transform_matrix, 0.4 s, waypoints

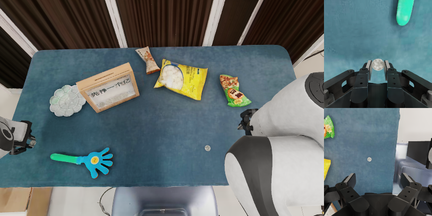R 339 -240 330, 3 -1 -100, -100 -4 -3, 85. L 422 549 66, 2 1 -100, -100 6 -2, 23. Camera 210 -23 892, 39 2 -92, -1 -100 -2
right matrix: 0.040 -0.999 0.027 0.339 -0.999 -0.040 -0.006 -0.240 0.007 -0.026 -1.000 0.330; gripper: 0.085
left matrix: -0.057 -0.998 0.018 0.422 -0.998 0.057 0.007 0.549 -0.008 -0.017 -1.000 0.066; gripper: 0.023

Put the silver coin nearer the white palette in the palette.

left matrix: -0.054 -0.998 0.013 0.553 -0.999 0.054 0.003 0.521 -0.004 -0.012 -1.000 0.071; gripper: 0.000
